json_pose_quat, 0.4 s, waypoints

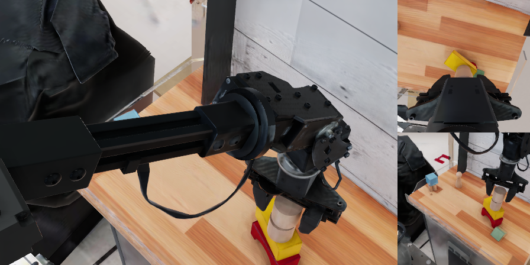R 279 -71 113, 3 0 -100, 20 -98 0, 41. Camera 33 -181 617, 41 39 -82, 69 -73 0
{"arm": {"position": [0.279, -0.071, 0.113], "rotation": [0.000, 0.995, 0.102, 0.015], "gripper": 0.041}}

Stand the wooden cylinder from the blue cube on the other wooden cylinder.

{"arm": {"position": [0.277, -0.071, 0.129], "rotation": [0.000, 0.995, 0.102, 0.014], "gripper": 0.056}}
